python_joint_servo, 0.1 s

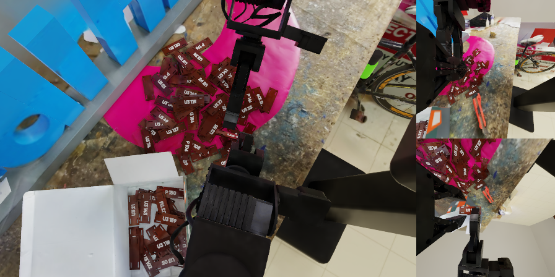R joints -78 -24 85 -83 21 -49 30, 344 155 213, -24 77 -59, -18 57 81, 44. L joints -84 92 -93 -132 -15 -34 -44, 298 176 205, 15 -55 -82, -22 79 -57, 2. Camera 305 315 753, 10 -18 -98, -85 -53 1
right.servo_j([-1.364, -0.422, 1.491, -1.455, 0.371, -0.848, 0.516])
right.gripper.move(0.044)
left.servo_j([-1.474, 1.603, -1.616, -2.295, -0.261, -0.589, -0.761])
left.gripper.move(0.002)

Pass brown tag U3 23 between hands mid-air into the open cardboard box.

right.servo_j([-1.434, -0.402, 1.528, -1.394, 0.365, -0.960, 0.588])
right.gripper.move(0.038)
left.servo_j([-1.502, 1.643, -1.582, -2.212, -0.204, -0.701, -0.826])
left.gripper.move(0.000)
